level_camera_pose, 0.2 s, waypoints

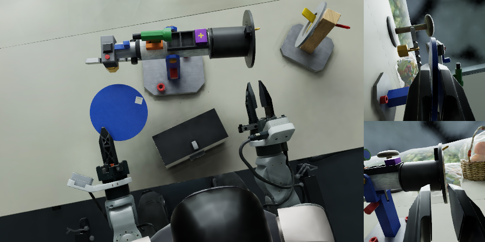R 140 757 224, -20 -20 96, 96 14 23, 16. L -158 801 142, -23 -15 96, 17 -98 -12, 5. Camera 933, 0 98 20, 100 0 0
R535689306480480596596514523016 L460700285477485596517402488005

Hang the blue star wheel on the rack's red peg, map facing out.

R534687305478478595591530529022 L467693290485474595516404477000
